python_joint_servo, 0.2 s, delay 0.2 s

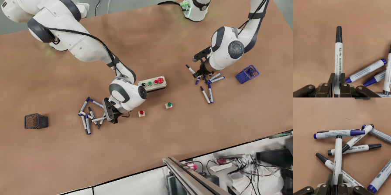R joints 34 59 -2 -68 -38 100 134, 638 -305 29, 6 -72 -70, -100 -9 0, 13. L joints -4 23 -18 -116 2 130 140, 523 311 93, -17 -6 -98, -32 95 0, 13. Camera 827 -93 951, -26 7 -96, 24 97 0
right.servo_j([0.600, 1.031, -0.043, -1.195, -0.658, 1.746, 2.343])
right.gripper.move(0.013)
left.servo_j([-0.073, 0.398, -0.306, -2.022, 0.041, 2.273, 2.443])
left.gripper.move(0.013)

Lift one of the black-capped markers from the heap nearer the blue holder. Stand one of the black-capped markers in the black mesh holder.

right.servo_j([0.568, 0.897, -0.031, -1.298, -0.660, 1.713, 2.128])
right.gripper.move(0.000)
left.servo_j([-0.118, 0.347, -0.343, -2.002, 0.023, 2.208, 2.373])
left.gripper.move(0.000)
